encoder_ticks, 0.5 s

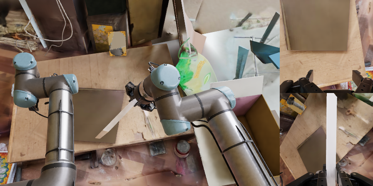R joints 99 -90 87 -108 -78 -120, 542 16 410, 32 26 -91, -68 -60 -41, 21. L joints 91 -60 66 -99 -80 -75, 714 442 241, 5 17 -98, -97 25 0, 87. Camera 69 74 1231, 52 -9 -85, -17 -99 0
3171,1021,3039,820,1165,681,21,3078,1366,2798,924,1133,1195,87

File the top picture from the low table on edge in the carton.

2948,1027,2785,1272,1178,188,0,3078,1367,2798,924,1133,1195,87
